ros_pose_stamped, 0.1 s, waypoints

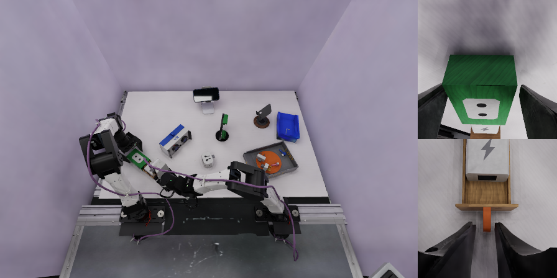R 158 223 32, 53 66 -54, 79 -61 2, 21. L 292 394 30, -2 0 -100, 80 -61 -2, 77. Camera -173 11 951, 52 -1 -85, -1 -100 0
right_pose: {position: {x: 0.1584, y: 0.2226, z: 0.0316}, orientation: {x: -0.785, y: -0.392, z: -0.436, w: 0.202}}
right_gripper: {position: 0.0213}
left_pose: {position: {x: 0.2925, y: 0.3942, z: 0.0303}, orientation: {x: -0.896, y: -0.444, z: 0.007, w: 0.006}}
left_gripper: {position: 0.0770}

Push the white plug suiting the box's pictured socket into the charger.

right_pose: {position: {x: 0.1648, y: 0.1826, z: 0.0835}, orientation: {x: -0.815, y: -0.342, z: -0.425, w: 0.195}}
right_gripper: {position: 0.0221}
left_pose: {position: {x: 0.2722, y: 0.3672, z: 0.0675}, orientation: {x: -0.896, y: -0.445, z: 0.010, w: 0.001}}
left_gripper: {position: 0.0777}
